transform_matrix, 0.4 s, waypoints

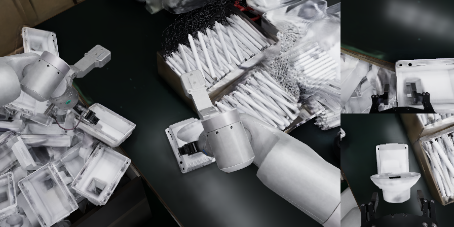R 398 112 142, 25 23 -94, 77 -63 5, 71. L 344 422 59, 16 2 -99, -2 -100 -2, 40. Camera 124 37 882, 37 21 -90, 50 -87 0
right matrix: 0.580 0.774 0.253 0.398 0.741 -0.631 0.232 0.112 0.339 0.052 -0.939 0.142; gripper: 0.071
left matrix: 0.987 -0.023 0.159 0.344 -0.026 -0.999 0.019 0.422 0.159 -0.023 -0.987 0.059; gripper: 0.040

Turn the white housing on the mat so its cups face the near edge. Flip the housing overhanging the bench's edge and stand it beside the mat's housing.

right matrix: 0.580 0.775 0.252 0.398 0.741 -0.630 0.232 0.114 0.339 0.053 -0.939 0.134; gripper: 0.031
left matrix: 0.987 -0.025 0.156 0.346 -0.028 -0.999 0.017 0.422 0.156 -0.021 -0.988 0.050; gripper: 0.000
